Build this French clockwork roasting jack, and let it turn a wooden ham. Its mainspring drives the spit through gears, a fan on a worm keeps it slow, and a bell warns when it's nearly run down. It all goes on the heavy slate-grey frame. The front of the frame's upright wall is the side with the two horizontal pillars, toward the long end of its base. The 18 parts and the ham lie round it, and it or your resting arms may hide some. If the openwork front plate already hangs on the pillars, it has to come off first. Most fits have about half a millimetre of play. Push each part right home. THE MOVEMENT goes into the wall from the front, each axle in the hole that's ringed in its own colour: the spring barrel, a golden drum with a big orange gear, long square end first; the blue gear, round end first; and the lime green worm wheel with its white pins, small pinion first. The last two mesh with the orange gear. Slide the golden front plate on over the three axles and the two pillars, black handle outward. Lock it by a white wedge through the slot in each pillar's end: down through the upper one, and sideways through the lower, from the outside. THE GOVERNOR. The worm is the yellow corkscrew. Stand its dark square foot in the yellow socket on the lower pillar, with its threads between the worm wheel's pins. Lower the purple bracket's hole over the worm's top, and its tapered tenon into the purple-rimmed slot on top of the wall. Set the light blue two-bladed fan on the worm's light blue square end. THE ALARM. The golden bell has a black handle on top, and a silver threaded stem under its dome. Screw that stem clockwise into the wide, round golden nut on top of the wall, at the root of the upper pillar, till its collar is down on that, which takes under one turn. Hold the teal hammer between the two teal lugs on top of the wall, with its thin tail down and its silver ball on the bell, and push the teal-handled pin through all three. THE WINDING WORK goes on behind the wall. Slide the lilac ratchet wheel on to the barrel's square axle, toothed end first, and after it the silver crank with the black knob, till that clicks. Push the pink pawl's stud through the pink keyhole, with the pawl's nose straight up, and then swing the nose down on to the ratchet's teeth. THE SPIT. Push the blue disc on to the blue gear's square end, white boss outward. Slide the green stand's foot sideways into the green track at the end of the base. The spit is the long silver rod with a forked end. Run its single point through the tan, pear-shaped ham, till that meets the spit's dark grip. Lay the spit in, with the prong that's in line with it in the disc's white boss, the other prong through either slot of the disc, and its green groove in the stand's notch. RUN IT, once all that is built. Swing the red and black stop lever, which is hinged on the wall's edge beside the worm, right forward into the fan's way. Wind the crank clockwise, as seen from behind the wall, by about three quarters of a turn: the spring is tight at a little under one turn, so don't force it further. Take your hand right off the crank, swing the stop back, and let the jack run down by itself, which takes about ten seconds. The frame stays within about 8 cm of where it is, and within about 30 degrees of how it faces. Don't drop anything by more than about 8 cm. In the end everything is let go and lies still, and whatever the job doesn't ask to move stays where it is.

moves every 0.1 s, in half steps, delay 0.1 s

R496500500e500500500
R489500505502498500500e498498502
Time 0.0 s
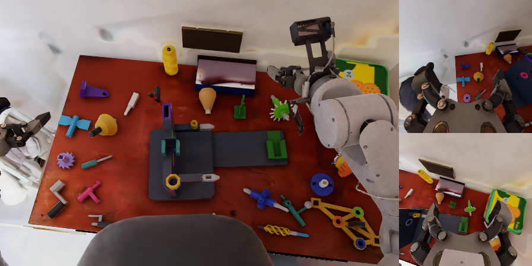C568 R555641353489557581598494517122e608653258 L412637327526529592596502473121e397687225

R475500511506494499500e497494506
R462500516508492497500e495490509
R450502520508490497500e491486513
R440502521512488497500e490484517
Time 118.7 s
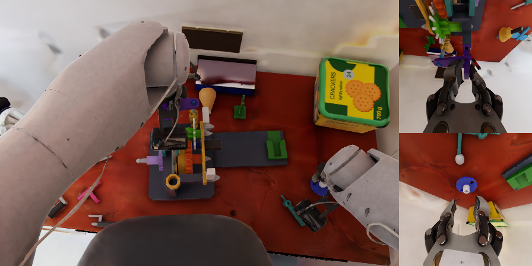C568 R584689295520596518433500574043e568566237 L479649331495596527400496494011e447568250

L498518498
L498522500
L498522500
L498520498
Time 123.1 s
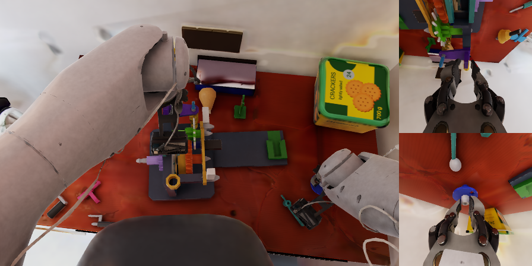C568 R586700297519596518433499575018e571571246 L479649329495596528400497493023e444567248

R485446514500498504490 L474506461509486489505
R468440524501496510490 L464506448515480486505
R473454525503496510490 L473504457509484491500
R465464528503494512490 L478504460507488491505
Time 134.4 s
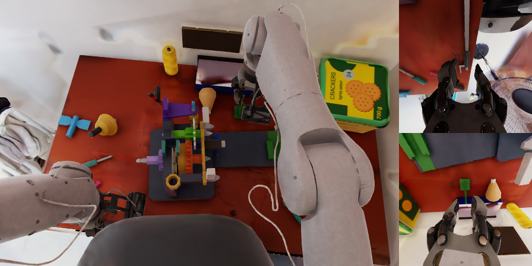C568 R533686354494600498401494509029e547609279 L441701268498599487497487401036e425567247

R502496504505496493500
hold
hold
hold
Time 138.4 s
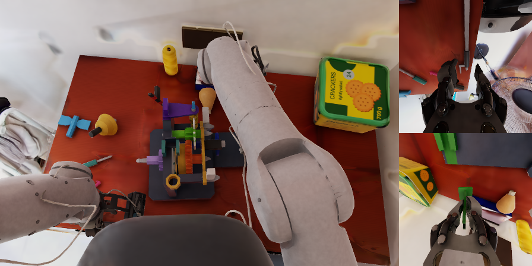C568 R537684348537592513407537499005e533598271 L441701268498599487497487401036e425567247

R524498495503496475496
R537528504500502484496
R543548511497506492496e532536533
R540548512496506496496e542536536
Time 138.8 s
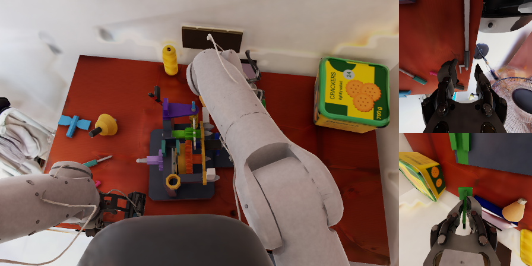C568 R542685348550585516414551498005e531599270 L441701268498599487497487401036e425567247

R533550508493506511496
R533548508490506519496
R535538504487506528496
R528528499488506534496
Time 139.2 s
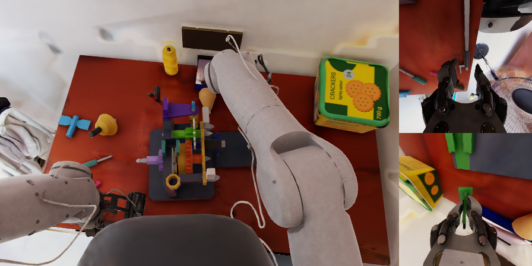C568 R548695350543590509410544498005e540605276 L441701268498599487497487401036e425567247

R526520497488506538496
R526518497486506538496
R527506485490504535496
R525496473496500535496
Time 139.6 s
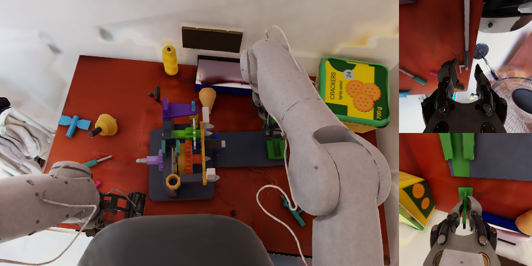C568 R553700349519598499402519496005e553606278 L441701268498599487497487401036e425567247

R518484466501498528496
R515480468504498518496
R507482471505498511496
R506484477505498508496
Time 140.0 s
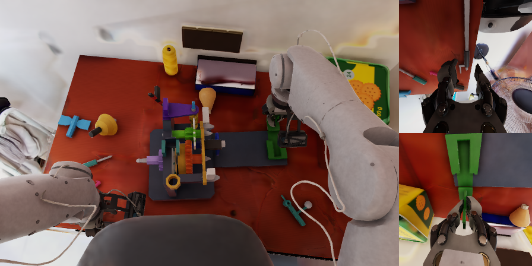C568 R556699342503600500400503495005e565599275 L441701268498599487497487401036e425567247

R504488481503498506496
R503496488
R503502492
R501504492
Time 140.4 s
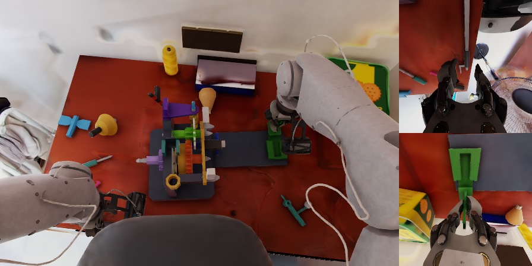C568 R557698339500600501400500493005e568595272 L441701268498599487497487401036e425567247

R503506492
R503506492
R504502496
R504496500
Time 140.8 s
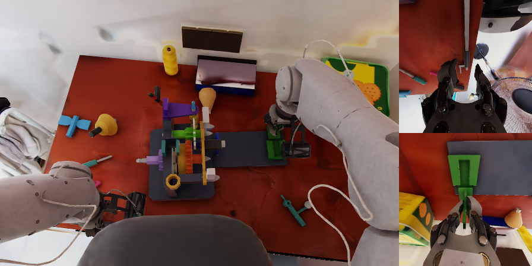C568 R557700337499600501400499493005e569595272 L441701268498599487497487401036e425567247

R504494504
R504494504
R504496504
R504496504
R504496502
hold
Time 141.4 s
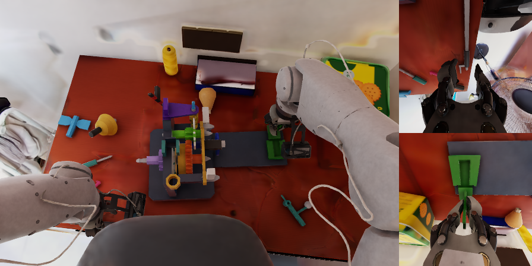C568 R557700337499600502400500493005e569594272 L441701268498599487497487401036e425567247

hold
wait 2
R500504496
R499506494500500502496
R501504492
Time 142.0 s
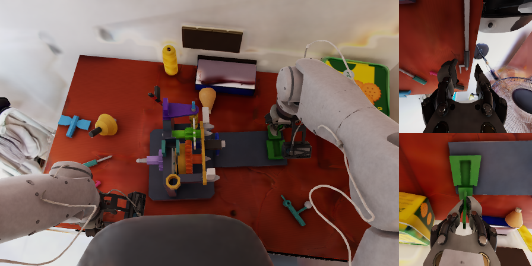C568 R557700336500600502400500493005e569594271 L441701268498599487497487401036e425567247

R501502492
R498500486
R498500482
R500500480
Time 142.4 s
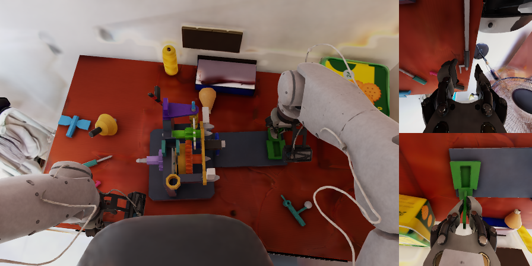C568 R557701334499600502400499493005e570593270 L441701268498599487497487401037e425567247

R500500480
R500500480
R500498480
R500498480
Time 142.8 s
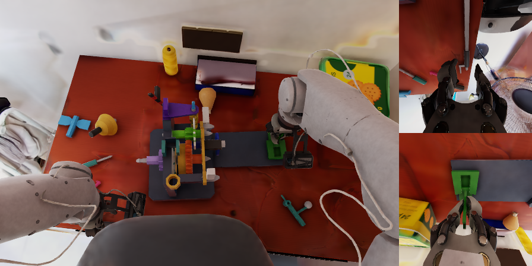C568 R557701330499600502400499493005e571591268 L441701268498599487497487401037e425567247

R501498488
R501498488
R500498484
R500498480
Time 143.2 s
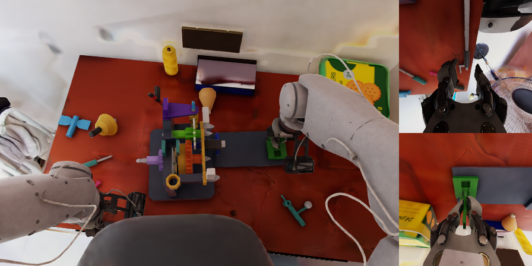C568 R558701327499600502400499493005e572589267 L441701268498599487497487401037e425567247

R500498482
R500498484
R500498486
R500498486
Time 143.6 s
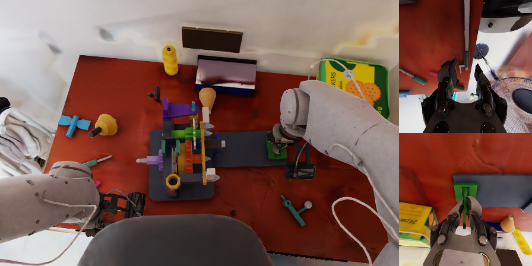C568 R558701323499600502400499493005e573587265 L441701268498599487497487401037e425567247

R500498486
R500498486
R500500500500500500496
R500500500
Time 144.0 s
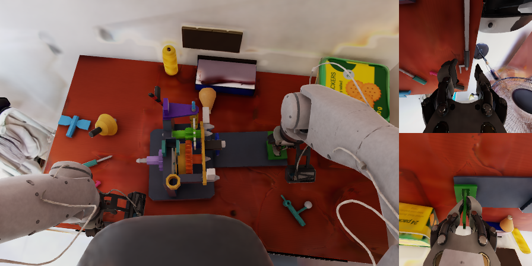C568 R558701322499600503400499493005e573586264 L441701268498599487497487401037e425567247

hold
hold
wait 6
R500500500500500500517
R500500500500500500517
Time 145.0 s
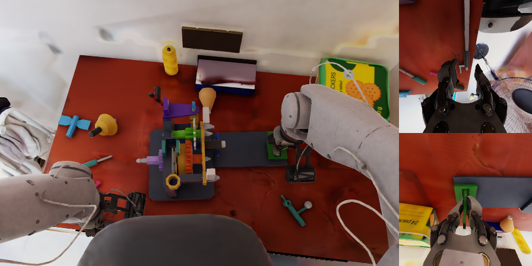C568 R558701322499600503400499493006e573586264 L441701268498599487497487401037e425567247

R500500500500500500513
hold
hold
hold
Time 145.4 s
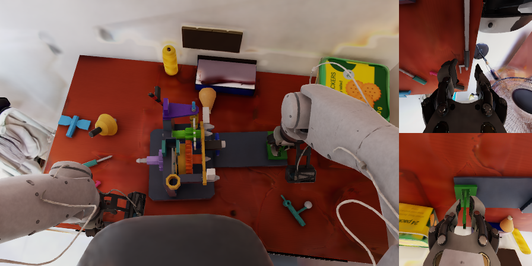C568 R558701322499600503400499493020e573586264 L441701268498599487497487401037e425567247

hold
R500484500
R500470500
R500446502
R500430500
R497430512506504501500
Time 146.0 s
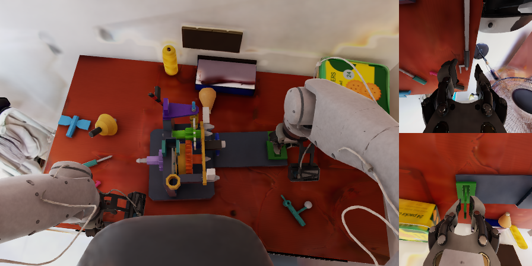C568 R558693322499600502400499493020e574583261 L441701268498599487497487401037e425567247

R494438523510508501500
R492452539516520502520
R488462556521530504520
R487472564523532506529
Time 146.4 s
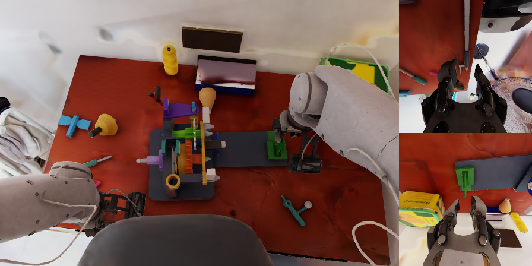C568 R557682327498599511400498504032e573579256 L441701268498599487497487401037e425567247

R485478568525530505519
R485482566525530503526e485502508
R485482566525530503518e481504510
R488486554519530504519
